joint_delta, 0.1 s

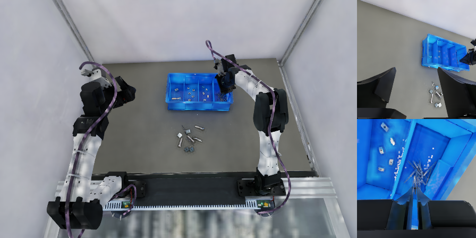R joints 14 123 101 -42 -1 -4, 478 -182 71, 41 14 -90, 31 -95 -1, 5. L joints -2 56 59 -25 7 -23, 332 267 300, 92 -14 -37, 2 -92 39, 84. Camera -149 21 952, 47 3 -88, -1 -100 -4

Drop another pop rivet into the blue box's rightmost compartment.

R500493497503506501495 L500500500500500500501
